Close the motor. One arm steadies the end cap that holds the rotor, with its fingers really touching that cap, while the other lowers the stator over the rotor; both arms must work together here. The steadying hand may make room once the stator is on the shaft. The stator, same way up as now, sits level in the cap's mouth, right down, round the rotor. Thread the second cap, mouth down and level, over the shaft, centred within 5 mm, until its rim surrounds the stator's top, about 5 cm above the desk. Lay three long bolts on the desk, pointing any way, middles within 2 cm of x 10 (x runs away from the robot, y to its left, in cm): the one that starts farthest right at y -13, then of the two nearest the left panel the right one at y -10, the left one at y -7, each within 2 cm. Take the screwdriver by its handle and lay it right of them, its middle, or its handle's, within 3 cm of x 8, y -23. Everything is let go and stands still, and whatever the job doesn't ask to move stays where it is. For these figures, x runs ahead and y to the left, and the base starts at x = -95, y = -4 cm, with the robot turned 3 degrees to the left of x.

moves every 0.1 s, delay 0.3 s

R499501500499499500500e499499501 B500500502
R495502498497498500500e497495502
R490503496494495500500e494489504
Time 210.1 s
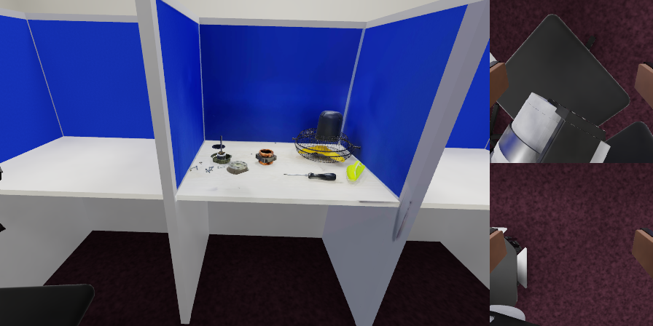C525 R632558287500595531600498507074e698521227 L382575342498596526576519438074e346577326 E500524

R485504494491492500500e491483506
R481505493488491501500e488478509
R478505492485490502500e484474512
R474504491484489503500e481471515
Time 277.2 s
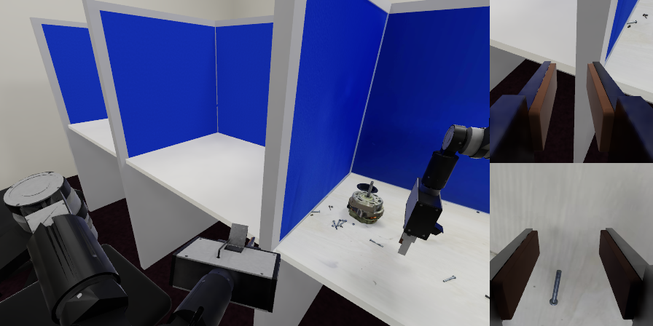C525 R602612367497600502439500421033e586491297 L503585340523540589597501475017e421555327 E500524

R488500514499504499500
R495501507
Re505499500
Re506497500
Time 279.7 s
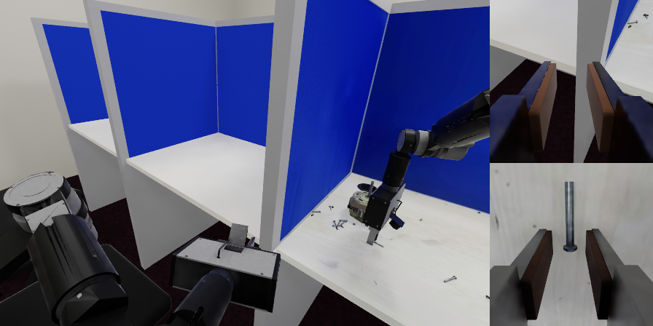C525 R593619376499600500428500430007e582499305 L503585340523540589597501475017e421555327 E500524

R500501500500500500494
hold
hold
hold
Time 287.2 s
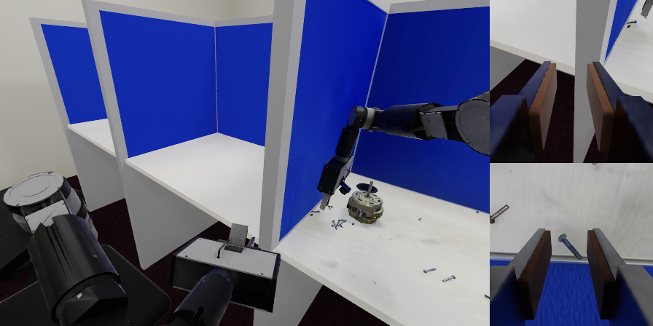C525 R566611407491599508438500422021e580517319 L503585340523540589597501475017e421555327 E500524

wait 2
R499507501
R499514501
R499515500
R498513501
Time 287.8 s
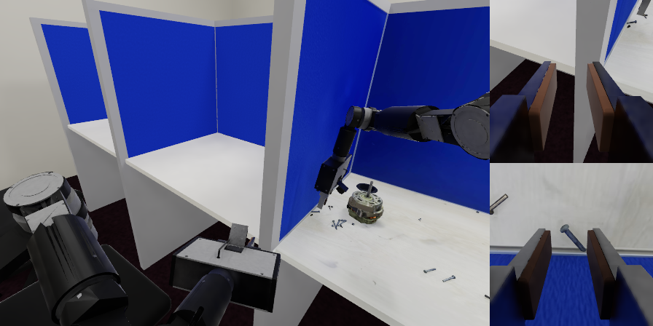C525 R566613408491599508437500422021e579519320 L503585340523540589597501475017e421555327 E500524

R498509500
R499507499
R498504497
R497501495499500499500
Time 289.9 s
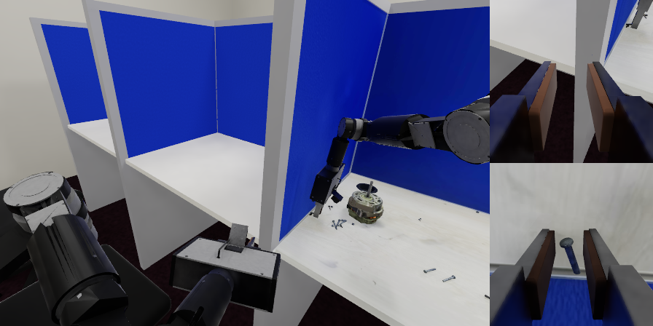C525 R563619406492599506441500419016e579521321 L503585340523540589597501475017e421555327 E500524

R500502500
hold
R500501500
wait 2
R500500500501499500493
R500500500501499500493
R501500500500500500495
R501500500
R500500500500500500492
R500500500500500500492
R500500500500500500493
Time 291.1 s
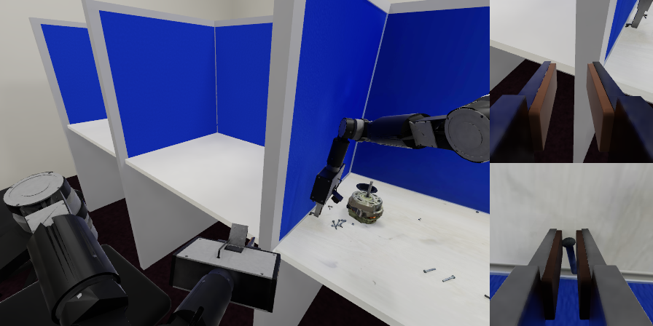C525 R563619406492599506441500419008e579520321 L503585340523540589597501475017e421555327 E500524

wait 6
R503500497
R506499495
R507499495
R507499495
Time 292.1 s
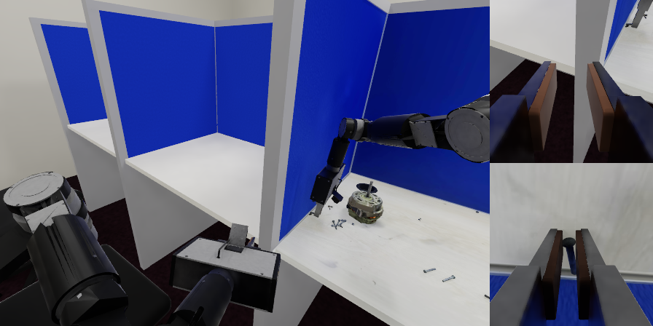C525 R563619405492599507441500419007e579519320 L503585340523540589597501475017e421555327 E500524

R503499497
hold
hold
hold
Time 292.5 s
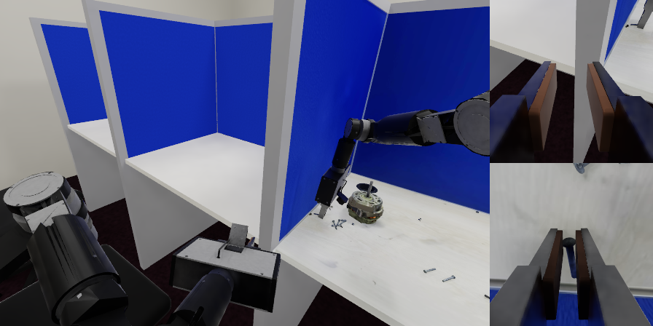C525 R566619403492599506441500419007e580517319 L503585340523540589597501475017e421555327 E500524

R503496497
R506491494
R510492489500498500493
R513495485500496500493
R519497478500495500493
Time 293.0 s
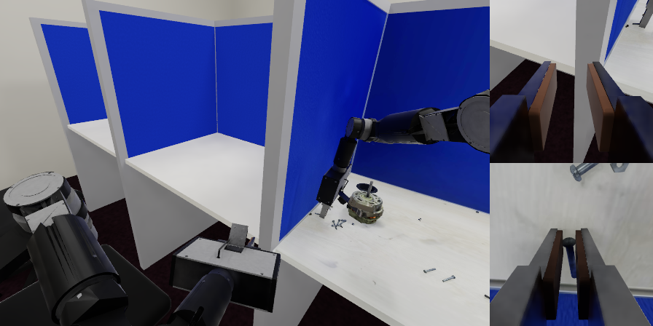C525 R567617402492599506441500419007e580514317 L503585340523540589597501475017e421555327 E500524

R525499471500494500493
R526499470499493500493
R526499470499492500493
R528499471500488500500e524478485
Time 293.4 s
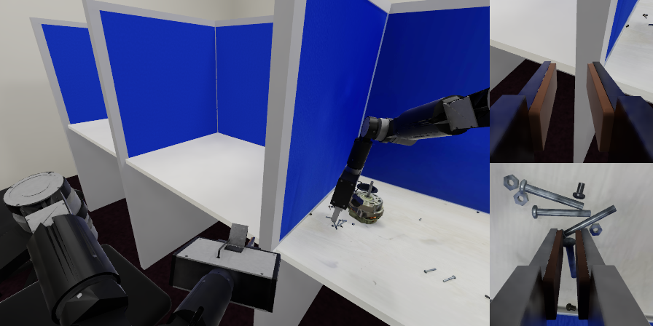C525 R577616391492600505449500414004e585504311 L503585340523540589597501475017e421555327 E500524

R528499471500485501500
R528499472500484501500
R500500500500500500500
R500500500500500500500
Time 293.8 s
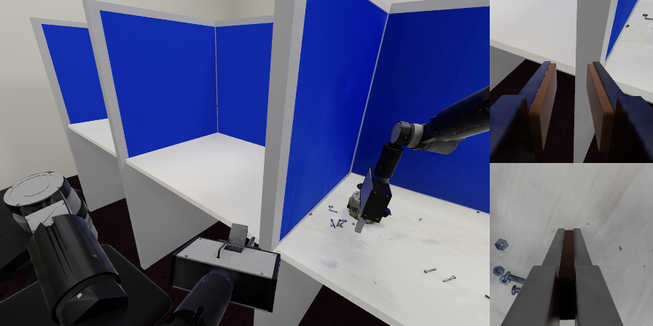C525 R590616378491600503468500405000e592497306 L503585340523540589597501475017e421555327 E500524

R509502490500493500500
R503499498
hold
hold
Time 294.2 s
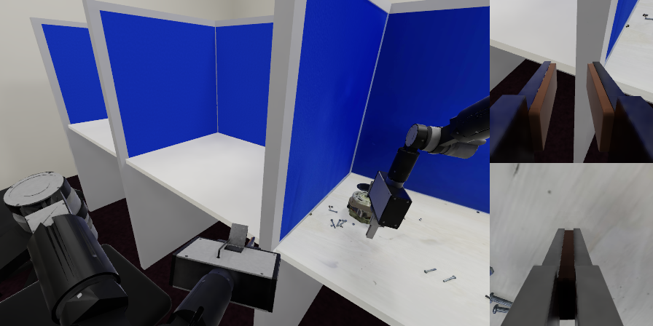C525 R592616376490599503472500404000e596495304 L503585340523540589597501475017e421555327 E500524

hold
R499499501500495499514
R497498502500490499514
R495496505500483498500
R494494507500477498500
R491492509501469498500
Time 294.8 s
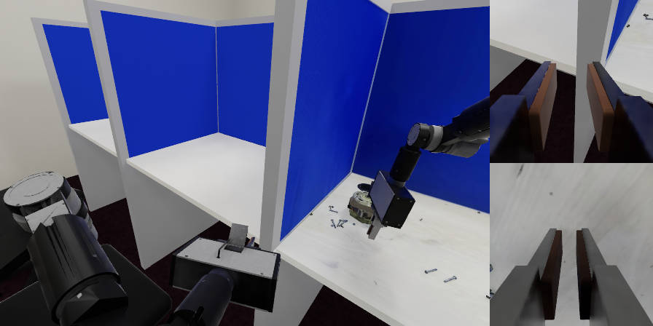C525 R591615377491600502479500402013e597495305 L503585340523540589597501475017e421555327 E500524

R489491511501462497500
R488493513501460497500e492509509
R488494514501459497500e491510509
R488495514501458498500
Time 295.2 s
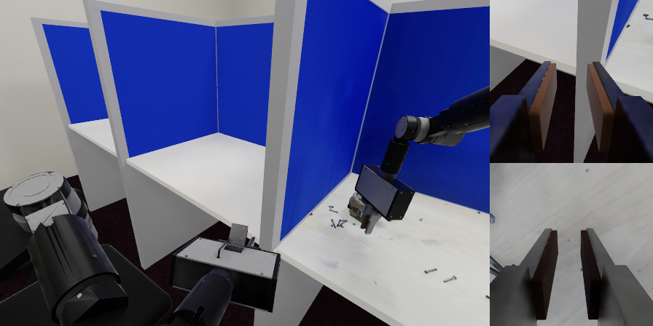C525 R588611380495600499528501404013e597497307 L503585340523540589597501475017e421555327 E500524

R488497515501458500500
R489499515501458500500
R488500515501458499500e497512510
R489500515501458499505e495512510
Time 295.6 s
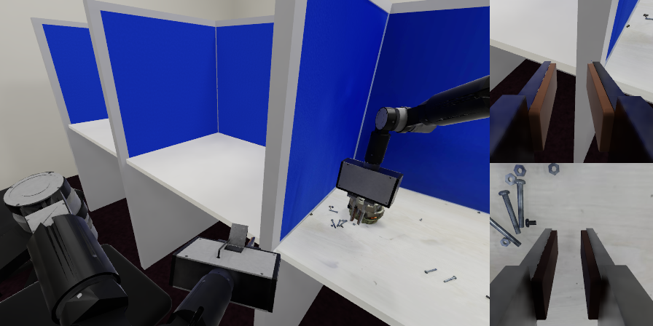C525 R582609387498600499582501443013e596501311 L503585340523540589597501475017e421555327 E500524

R491500516501458499505
R494501518501458500500
R497502520500458501500
R500503520500461500500
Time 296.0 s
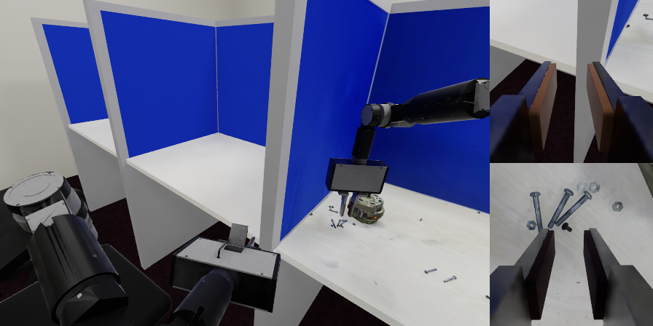C525 R577608395500600500599500516018e597508317 L503585340523540589597501475017e421555327 E500524

R501504520500463500500e499522514
R503504518500469500500
R505506517500476500500
R504506513500484500500
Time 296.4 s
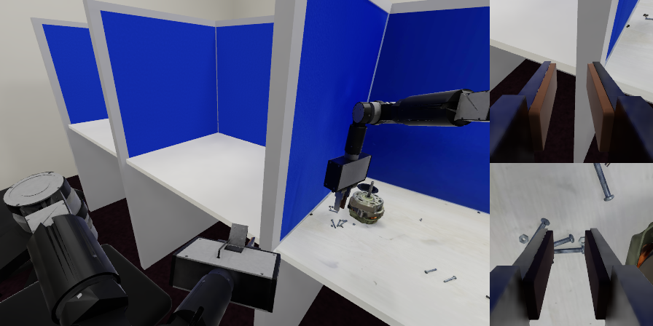C525 R577609403500600500575500566018e599515323 L503585340523540589597501475017e421555327 E500524

R504506510500490500500
R503503505500495500500
R501502501
hold
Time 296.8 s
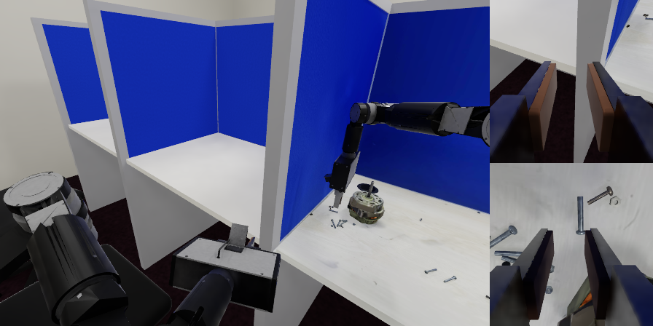C525 R579611409500600500554500584018e599522327 L503585340523540589597501475017e421555327 E500524

hold
hold
R501505501
R503510501
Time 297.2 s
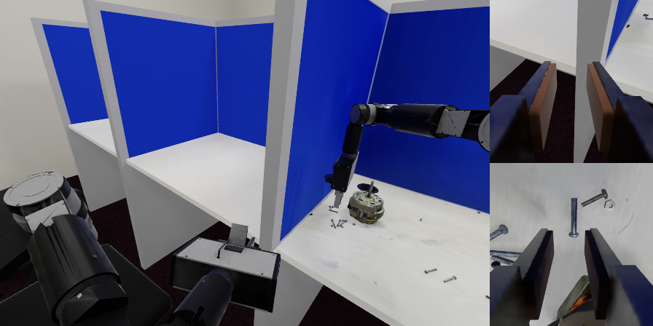C525 R579612409500600500554500584018e599523328 L503585340523540589597501475017e421555327 E500524

R503514500499501500500
R502516500
R501512500
R500506499
R500504500
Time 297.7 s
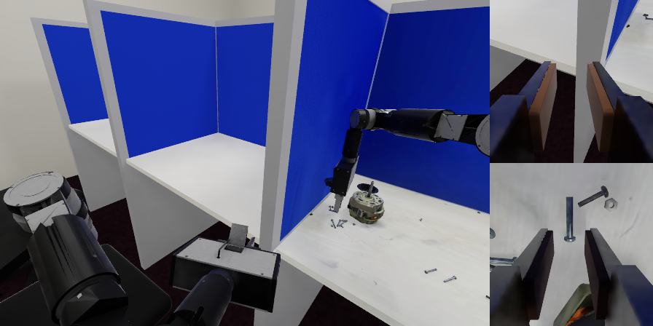C525 R580617409500600500554500584018e600525329 L503585340523540589597501475017e421555327 E500524

R500505500
R500503500
hold
hold
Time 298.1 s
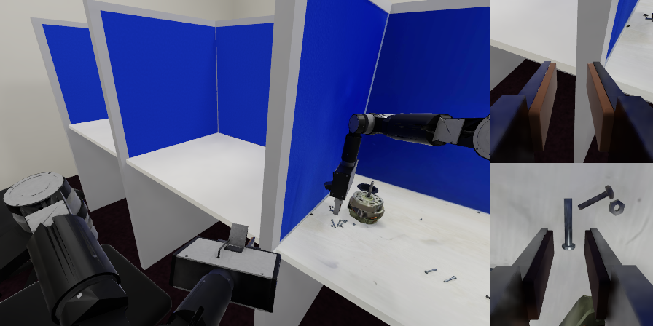C525 R580619409500600500554500584018e600526329 L503585340523540589597501475017e421555327 E500524

hold
R500501500500500500481
R500501500500500500481
R500500500500500500493
R500500500500500500493
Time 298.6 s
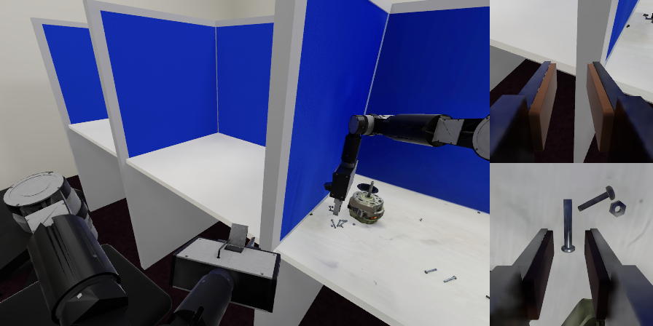C525 R580619409500600500554500584007e600526329 L503585340523540589597501475017e421555327 E500524

R500500500500500500493
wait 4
R499494498
R498488496
R495489488
R493492480500499500493
R494494472500498500493
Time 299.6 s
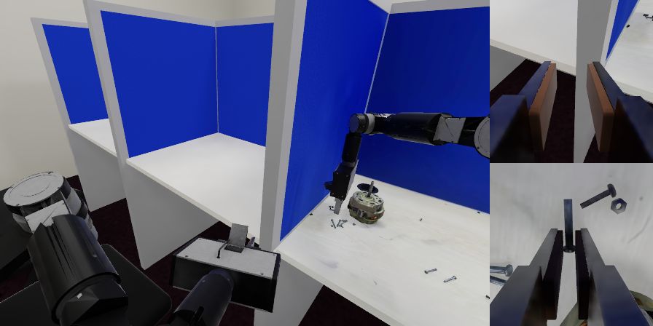C525 R580616407500600499554501584007e600521327 L503585340523540589597501475017e421555327 E500524

R495497466501498500493
R505498464500494500493
R515498464500490500493
R522499466500489500493
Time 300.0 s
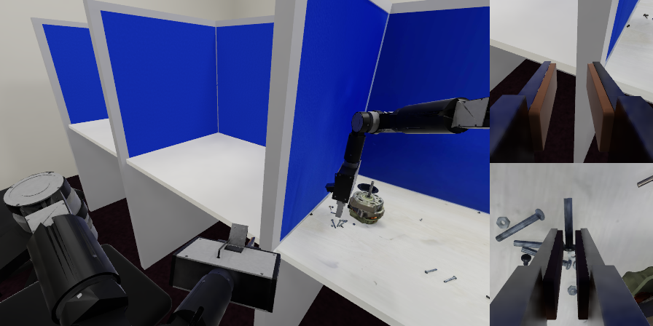C525 R578615394500600500551500586007e603510319 L503585340523540589597501475017e421555327 E500524

R527499467500488500493e519476477
R528500469500486500493e521479478
R529500469500485500493
R530500470500484501493
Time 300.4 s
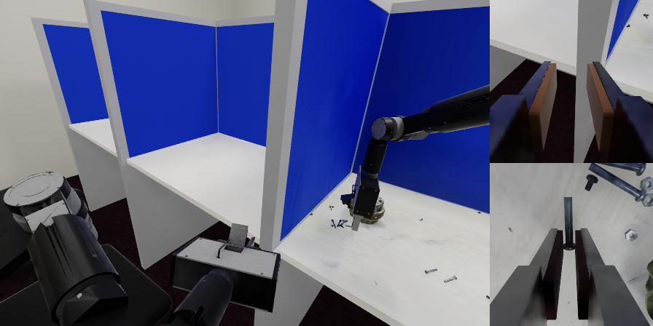C525 R587615381500600500537500593007e610499311 L503585340523540589597501475017e421555327 E500524

R530500471500483501493
R530501471500483500493
R530501470500483500493e526490478
R526502474500485500493e523492480
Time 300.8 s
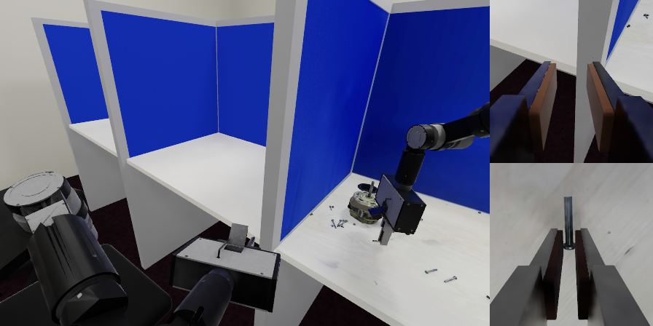C525 R601615368500600500511500599007e622492302 L503585340523540589597501475017e422555327 E500524

R523503478500487500493
R512506488500493500493
R502509498
R500506500500500500514
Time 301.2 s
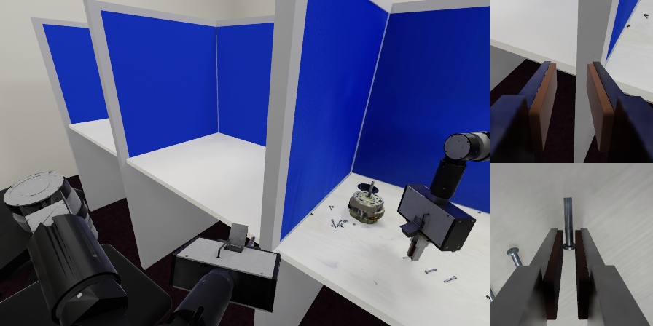C525 R613617356500600500487500599007e632489295 L503585340523540589597501475017e422555327 E500524

R500502500500500500508
hold
hold
hold
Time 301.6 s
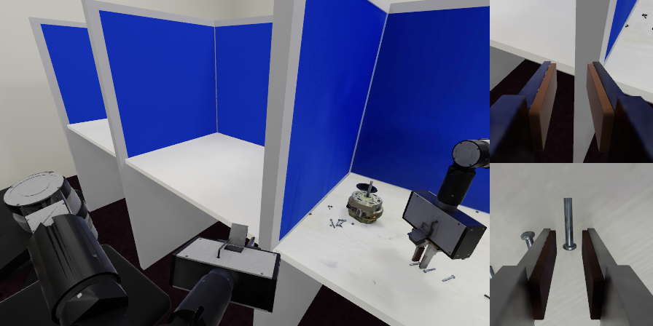C525 R613619356500600500486500599017e635490294 L503585340523540589597501475017e422555327 E500524

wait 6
R501493499
R501486499
R509483490500506499500
R518482479499511498500
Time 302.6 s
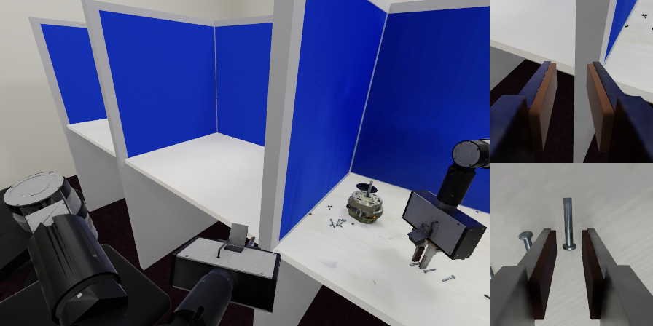C525 R614617355500600500486500599015e635488292 L503585340523540589597501475017e421555327 E500524

R527486469499517497510
R534490461499521497510
R536490458499522497510
R537490457499522496507e494484464
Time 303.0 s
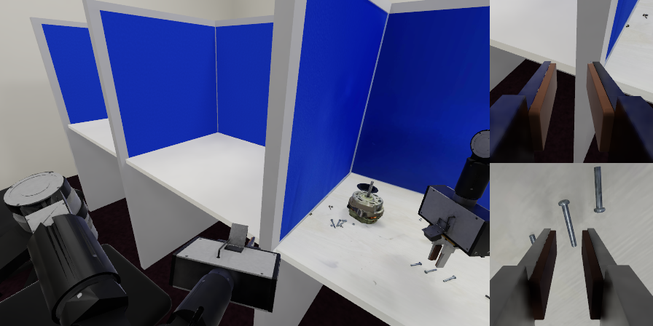C525 R621611347503600498504502600022e636484283 L503585340523540589597501475017e421555327 E500524

R537489457499522496509e491486465
R537489458499523496508
R536490458498522496509
R535491459498521496507
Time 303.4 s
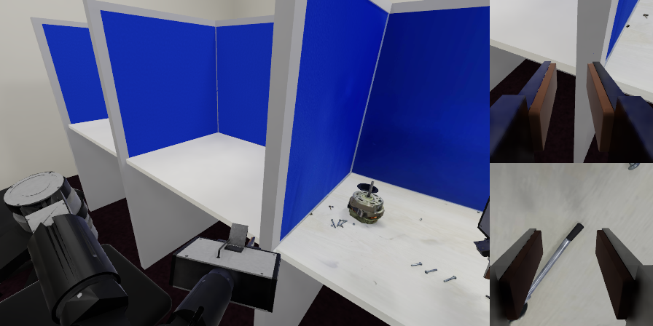C525 R638607328507600494538502592037e636478268 L503585340523540589597501475017e422555327 E500524

R529492466499518497506
R524493472500515497500
R516495480500510498500
R510497488500506499500
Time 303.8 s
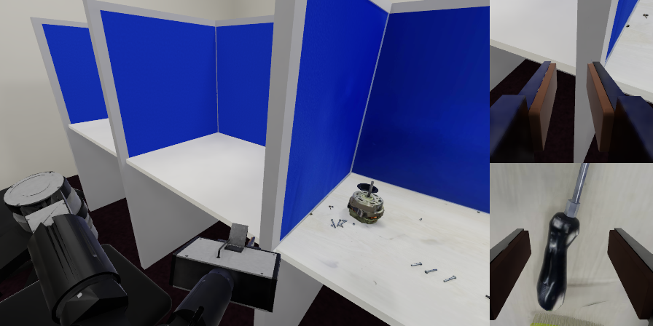C525 R654603310510599489566502575049e635474256 L503585340523540589597501475017e422555327 E500525

R505499495500503499500
hold
hold
hold
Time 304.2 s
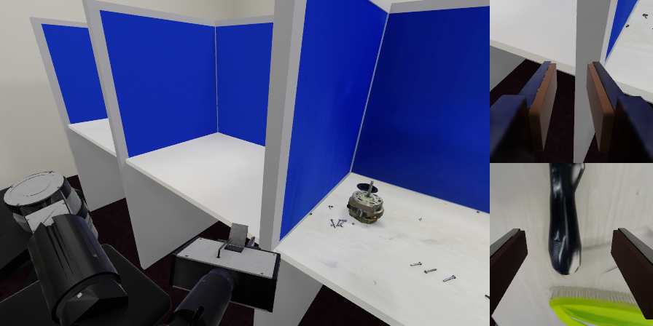C525 R659601305512599487574500568050e634473251 L503585340523540589597501475017e422555327 E500525

hold
R499507498500501500500
R499513497500502500500
R500519495499502500493
R501524495499502500493
R501521496
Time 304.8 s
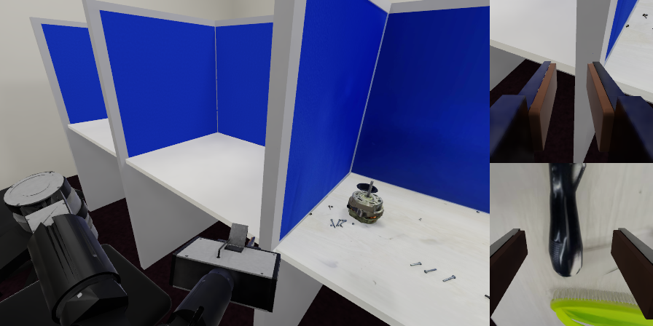C525 R659605304512599487575500566047e635474254 L503585340523540589597501475017e422555327 E500525

R501516496
R501513497
R501511498
R501506499500500501460e507503501
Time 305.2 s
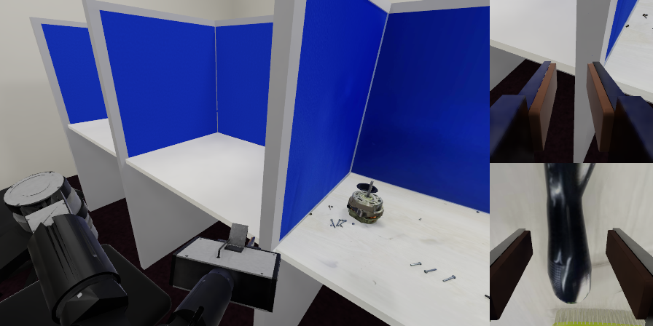C525 R659614302511598487576500565043e637476258 L503585340523540589597501475017e422555327 E500524

R500502500500500501460e506502498
R500500500500500500468
R500500500500500500468
R500500500500500500468
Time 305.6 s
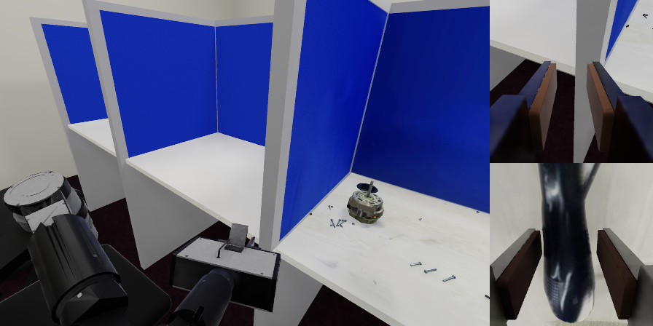C525 R659616302511599486576501565032e639476259 L503585340523540589597501475017e422555327 E500524

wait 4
R500500500500500500514
R500500500500500500507
hold
hold
hold
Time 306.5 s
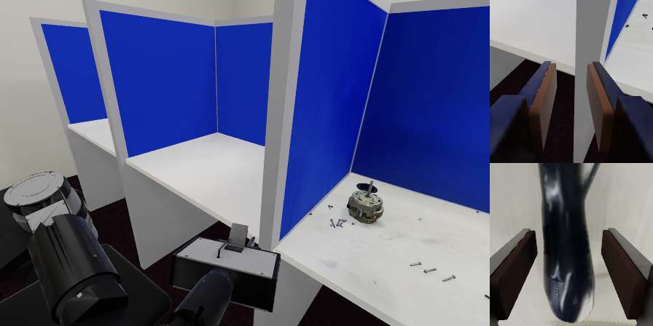C525 R659616302511599486576501565041e639476259 L503585340523540589597501475017e422555327 E500524

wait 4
R500504500
R500507500
R500504500500500500461
R500501500500501500461
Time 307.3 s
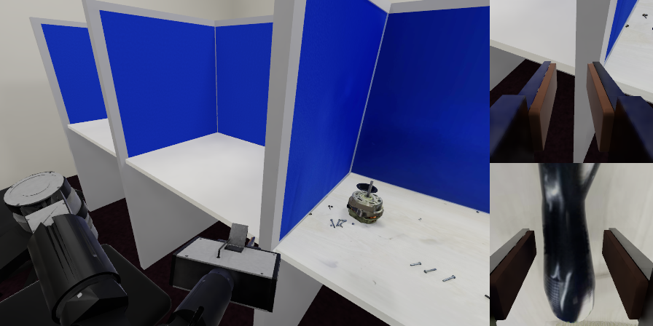C525 R659617302511599487576501566039e639477260 L503585340523540589597501475017e422555327 E500524

R500501500500501500468
R500501499500500500468
R500500500500500500468
hold
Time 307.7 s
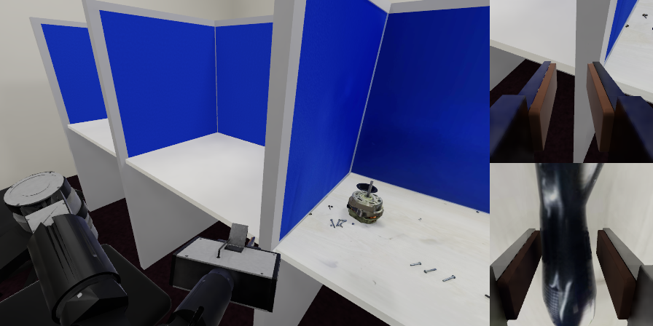C525 R659617302511599487576501565032e639477261 L503585340523540589597501475017e422555327 E500524

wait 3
R497495504
R493489509
R491490513500510500490
R489493515500520500490
R488496516500522499490
R488498517500522499490
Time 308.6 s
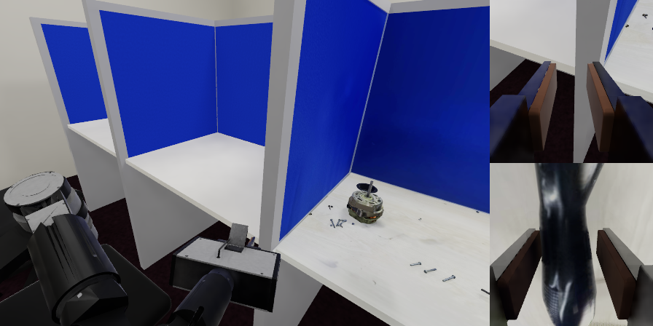C525 R656613306509599485583501556032e635476263 L503585340523540589597501475017e422555327 E500524

R488499517500522500490
R488499517500523500490
R489501516500523500490
R490502515500522500490
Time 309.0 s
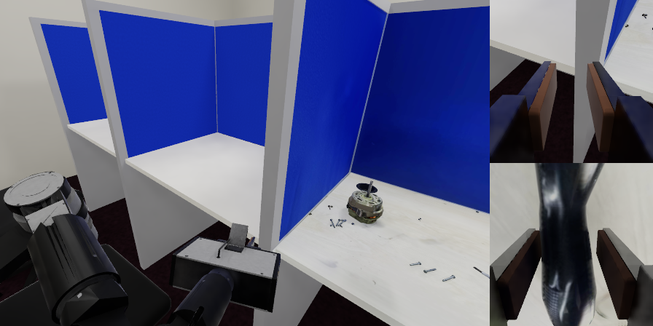C525 R650612314503599483597501523032e628477271 L503585340523540589597501475017e422555327 E500524

R490502514500522500490
R490503514500523500490
R490504514499523500490
R490504514499522500490e483506518
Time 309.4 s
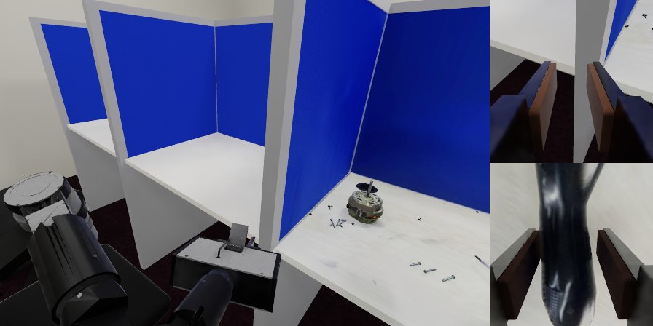C525 R646613320498599483600501491032e624479278 L503585340523540589597501475017e422555327 E500524

R492504512500519499490e484505514
R494505509500517499490
R495507505500510500490
R498508502
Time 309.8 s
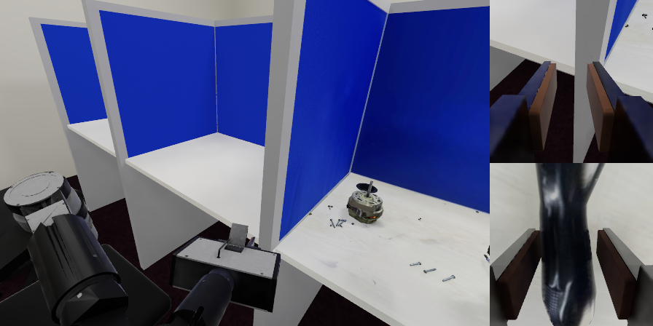C525 R641614326492598484591500458032e619481284 L503585340523540589597501475017e421555327 E500524

R499504501
hold
hold
hold
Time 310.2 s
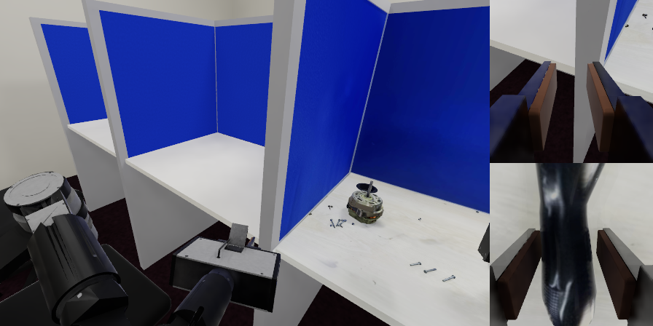C525 R640617327491599485587500450032e617482287 L503585340523540589597501475017e422555327 E500524

R500501500500500500514
R500501500500500500512
R500500500500500500506
hold
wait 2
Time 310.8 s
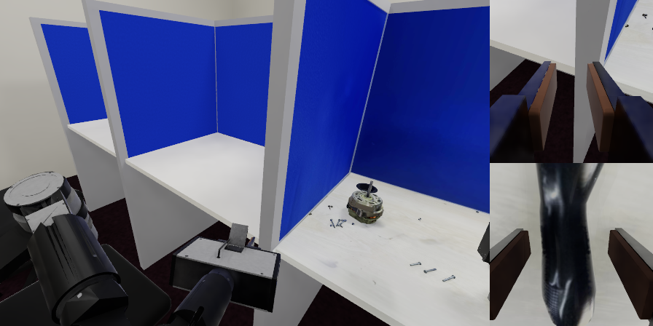C525 R640617327491599485587500450045e617482287 L503585340523540589597501475017e422555327 E500524

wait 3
R500494501
R501488502
R503480504
R503473504
R504467505
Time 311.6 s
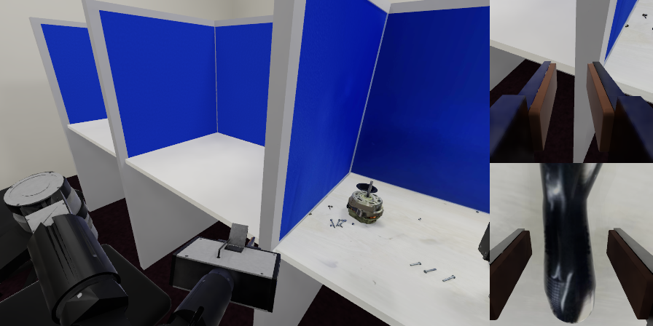C525 R640614327491598485587500450044e616481285 L503585340523540589597501475017e422555327 E500524

R505464507
R505466507
R504469506
R503478504e491499497
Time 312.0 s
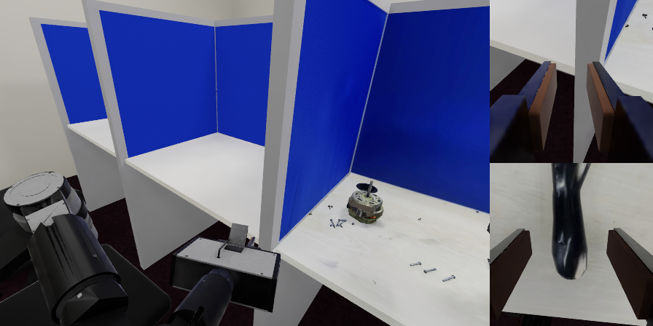C525 R641600329491598485587500450044e613479281 L503585340523540589597501475017e421555327 E500524

R503487502e492500499
R502494501
hold
hold
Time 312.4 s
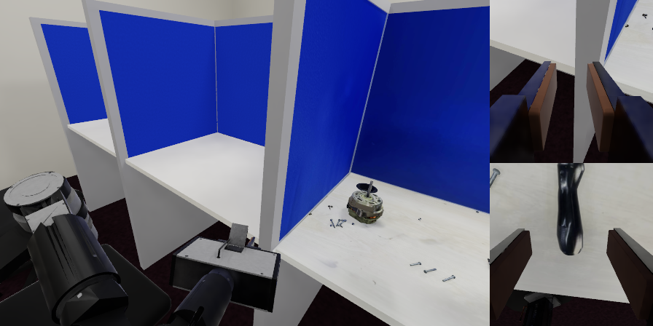C525 R643590331491598485587500450044e611478278 L503585340523540589597501475017e421555327 E500524

hold
hold
hold
hold
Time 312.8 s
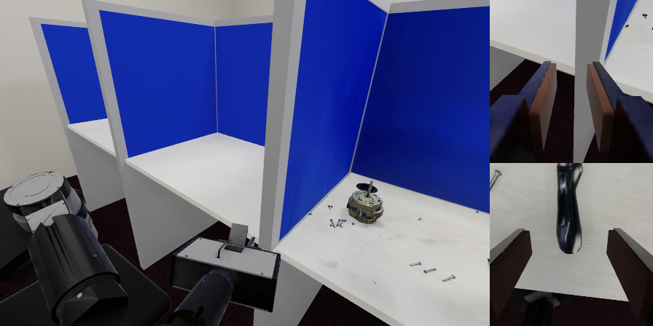C525 R643590331491598485587500450044e611478278 L503585340523540589597501475017e421555327 E500524

hold
hold
hold
hold
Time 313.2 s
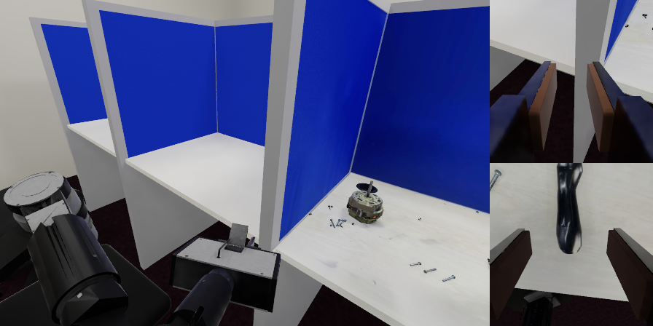C525 R643590331491598485587500450044e611478278 L503585340523540589597501475017e421555327 E500524

hold
hold
hold
hold
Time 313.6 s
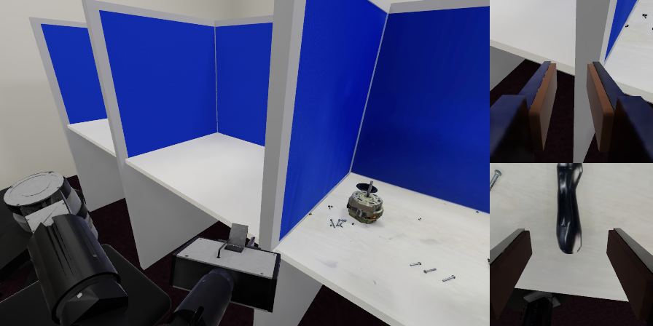C525 R643590331491598485587500450044e611478278 L503585340523540589597501475017e421555327 E500524

done
